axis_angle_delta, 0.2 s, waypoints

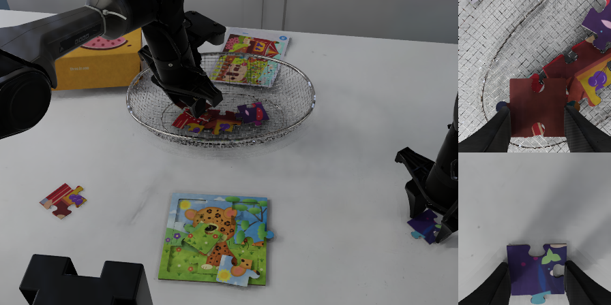R 336 -299 13, 2 -1 -100, -76 -64 -1, 43. L 492 84 53, 18 -11 -98, -57 -82 -1, 43. Camera -116 -72 616, 67 10 -74, 14 -99 0

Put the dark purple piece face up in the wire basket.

right position: -0.3 0.1 -0.9; rotation: 0.30 0.95 -0.08 0.6; gripper: 3.8
left position: 0.0 0.3 -0.6; rotation: 0.91 0.30 0.30 1.6; gripper: 4.0
